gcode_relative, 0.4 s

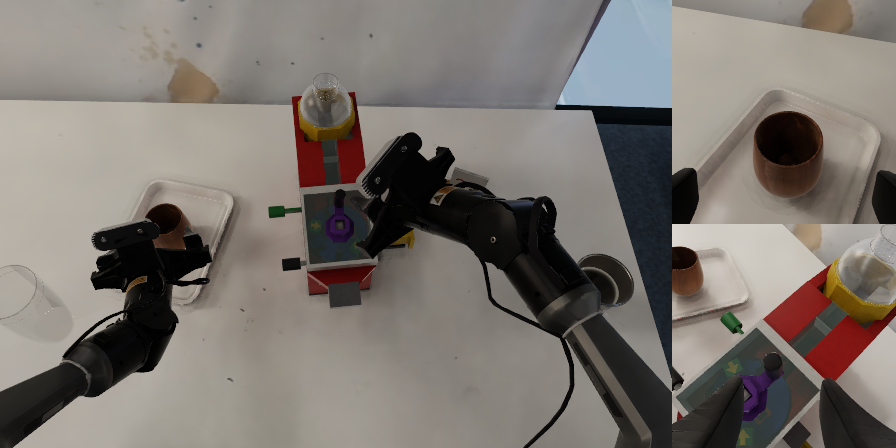R 372 -65 294, 58 55 -60, 76 -62 18, 39. L 365 258 151, 82 25 -51, 29 -96 0, 94. Camera -5 -18 854, 50 0 -86, 2 -100 1

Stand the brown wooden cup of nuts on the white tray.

T1 G91 G1 X0.0 Y0.0 Z0.0 A0.0 B0.0 C0.0 S40.4
T2 G91 G1 X0.1 Y0.1 Z-0.3 A0.0 B-0.4 C0.2 S95.2
